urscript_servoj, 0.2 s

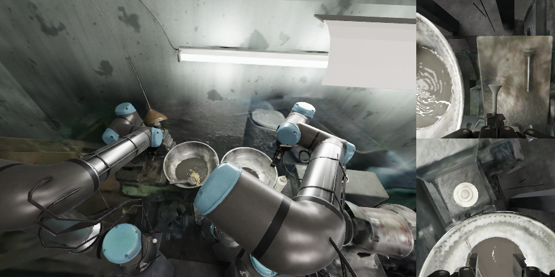R joints 55 -100 113 -97 -89 -99, 390 -352 165, -8 8 -99, -90 43 11, 43. L joints 84 -92 120 -119 -102 -6, 442 279 95, 0 -22 -98, 0 98 -22, 5. Camera -122 -42 847, 68 3 -73, 7 -100 2
servoj([0.9661, -1.7465, 1.9777, -1.6929, -1.5494, -1.7215]) # right
rq_move(130) # right
servoj([1.4647, -1.6069, 2.0910, -2.0779, -1.7884, -0.1032]) # left
rq_move(242) # left

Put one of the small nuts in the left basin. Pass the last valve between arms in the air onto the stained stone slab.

servoj([0.8212, -1.7200, 2.0799, -1.9366, -1.5700, -2.2811]) # right
rq_move(96) # right
servoj([1.4743, -1.5302, 2.1720, -2.2286, -1.7496, -0.1011]) # left
rq_move(255) # left
